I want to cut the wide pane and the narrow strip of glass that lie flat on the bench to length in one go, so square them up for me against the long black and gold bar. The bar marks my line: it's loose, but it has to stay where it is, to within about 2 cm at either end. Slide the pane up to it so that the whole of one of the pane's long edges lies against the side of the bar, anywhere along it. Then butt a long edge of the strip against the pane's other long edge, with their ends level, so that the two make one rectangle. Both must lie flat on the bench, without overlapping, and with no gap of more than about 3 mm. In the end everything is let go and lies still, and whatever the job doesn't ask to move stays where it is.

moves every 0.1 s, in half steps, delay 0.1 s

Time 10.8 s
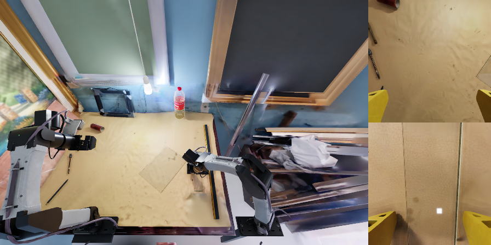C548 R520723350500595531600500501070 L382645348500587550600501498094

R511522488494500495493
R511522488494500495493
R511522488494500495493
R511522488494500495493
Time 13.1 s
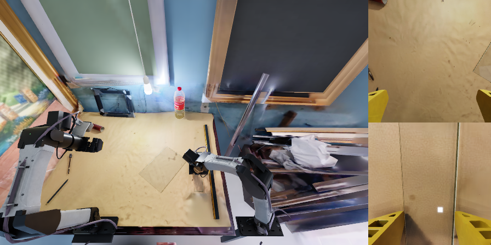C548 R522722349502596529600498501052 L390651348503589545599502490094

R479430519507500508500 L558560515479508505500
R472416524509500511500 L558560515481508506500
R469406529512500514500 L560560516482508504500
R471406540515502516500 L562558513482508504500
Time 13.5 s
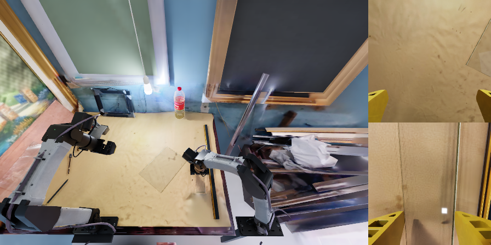C548 R523719347506597524600493501052 L401660350505594534598502480094

R473408550515502516500 L564558514482508504500
R476408557515502516500 L564558514482508504500
R477418575517500515500 L564560514483510503500
R480430589515500513500 L565560513483510503500
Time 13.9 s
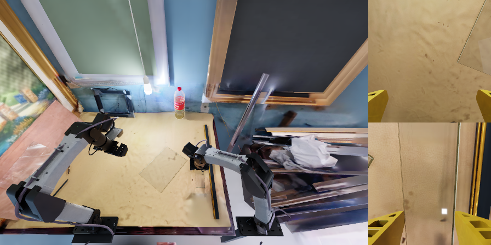C548 R523712352505597525600495500052 L413669352506597524596501472094

R484446597513498509500 L566560511482510501500
R489464596508498506500 L569562511482512501500
R489470593508496506500 L569560513481512499500
R488468595510496507500 L571556515482514497500
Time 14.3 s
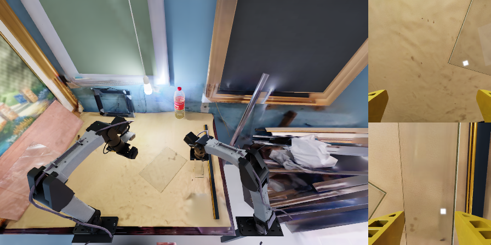C548 R523709365504596526600496498052 L423679353504599513594501465094

R488468595510496507500 L574552517484514495500
R488470595511496505500 L577548519486516492500
R488474595511498505500 L579548518486516492500
R486472567511498505500 L577552517484518491500
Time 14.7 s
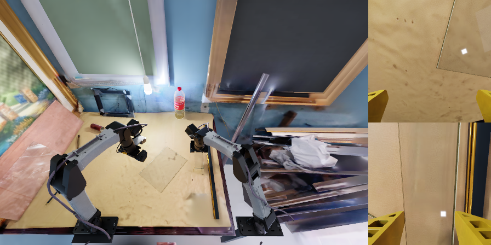C548 R524710379504596526600496498052 L433690354504600502590497457094

R485468541511496508500 L574554517483520490500
R483462523511496508500 L568552515484520488500
R481458519511498508500 L555538513488516489500
R483458520511498508500 L547530510491516489500
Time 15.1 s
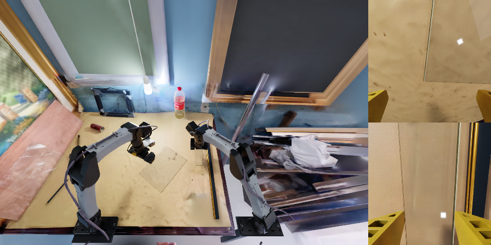C548 R524711383505597526600496499052 L442700356506599490587490451094

R483458520511500508500 L542526511491514489500
R483458520512500507500 L540528509493514490500
R483460520512500507500 L536528509491512491500
R484460518512500507500 L532522506493512492500
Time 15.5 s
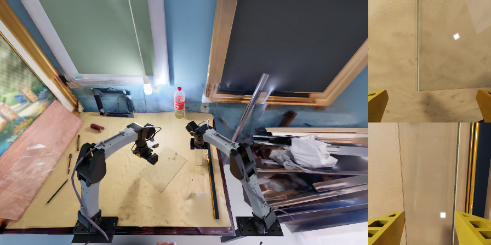C548 R524711383504597526600496499052 L446705356507599485583485447094

R484460518512500507500 L530516507494510491500
R484460518512500507500 L528514506496510492500
R484460518512500507500 L527514507496508492500
R484460518512500507500 L525516506495508494500
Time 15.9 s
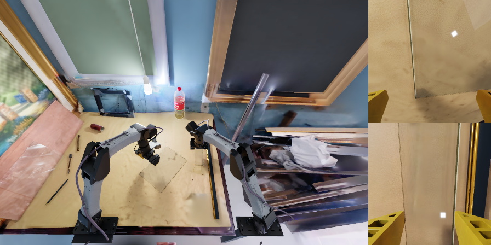C548 R524711383504596526600496499052 L448708357509598482581482444094

R485464517511500505500 L524514505495508494500
R491472513509500504500 L522510504498506493500
R496480509506500502500 L519504501499506494500
R498484506 L516502502499504494500
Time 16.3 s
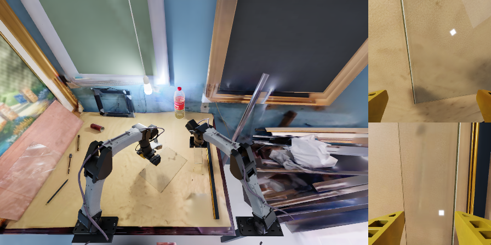C548 R523708385502596528600498499052 L449710357509597480580481443094

R496484505 L516502502
R498484503 L516502502
R499486504 L515502503
R499486504 L513502502
R499486504 L515502503
R499486504 L515502503
R499486504 L513502502
R499486504 L515500503
R499486504 L515502503
R499488504 L515502503
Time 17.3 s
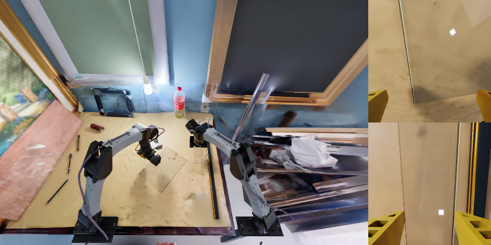C548 R522708386502596529600498499052 L449709357509597480580480443094

R500490503 L515502503
R500492500 L515502503
R500494500 L515502503
R502494501 L515502503
R500494500 L515502503
R500494500 L515502503
R501494498 L515502503
R502494501 L515502503
R501494498 L515502503
R502494501 L515502503
R502494501 L515502503
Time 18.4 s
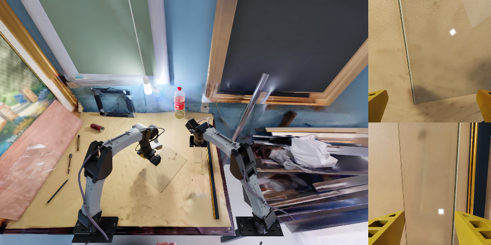C548 R522707386502595530600498499052 L449709357510597480579480443094

R500494500 L513502502
R500494500 L509502501
R500494500 L506500502
R500494500 L506500502
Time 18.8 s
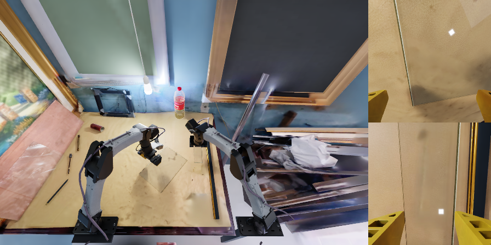C548 R522707386502595530600498499052 L450710357511597479579479442094

R500494500 L506500502
R502494501 L506506502
R501494498 L506514502
R501494498 L504514498
R500494500 L504520495497502500500
R501494498 L501524491495502504500
R502494501 L500526490493502502500
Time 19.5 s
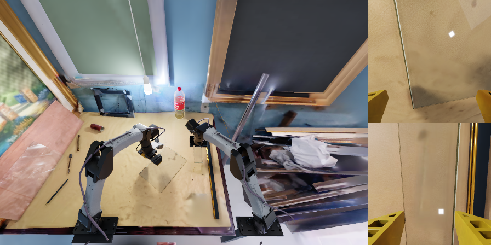C548 R522707386502595530600498499052 L451710358511597480579479442094

R503494500 L500526490
R501494498 L499526492
R501494498 L497524490
R501494498 L497528488493500502500
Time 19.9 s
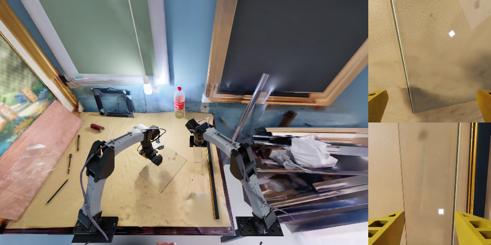C548 R522707386502595530600498499052 L452712359511597480578479441094

R503494500 L497530488493500502500
R501494498 L498530486493500502500
R501494498 L496530485493500502500
R501494498 L496530485495500504500
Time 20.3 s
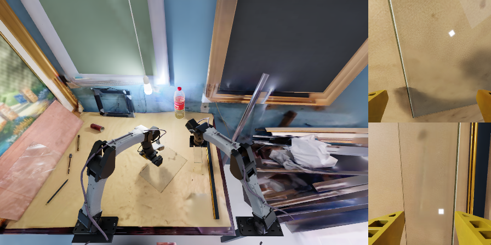C548 R522707386502595530600498499052 L452714359511597480578479442094

R501494498 L496528485495500504500
R501494498 L496530485492500504500
R501494498 L495532486494500505500
R501494498 L495528489495500504500
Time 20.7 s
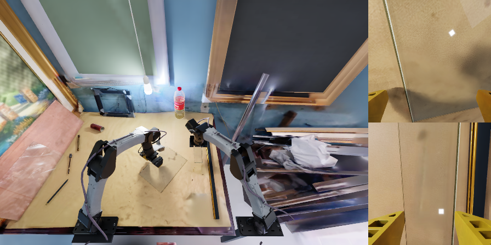C548 R522707386502595530600498499052 L452717358511597479578479441094

R501494498 L494528488
R500494500 L494530488
R500494500 L492528487495500504500
R500494500 L492528487495500504500
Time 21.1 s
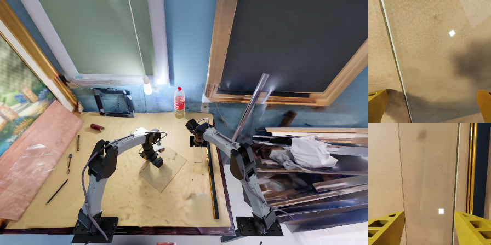C548 R522707386502595530600498499052 L452719358511597479578479441094

R500494500 L494530488495500504500
R500494500 L500500500500500500500
R500494500
R500494500
R500494500
R500494500 L500506497
R500494500 L498512496497500500500
R500496500 L498512493
R500494500 L498512493
R500494500 L498512493
R500494500 L498512493
R500496500 L498512493
R500494500 L498512493
R500496500 L498512493
R500496500 L498512493
R500496500 L498512493
R500496500 L498512493
R500496500 L498512493
R500496500 L498512493
L498512493
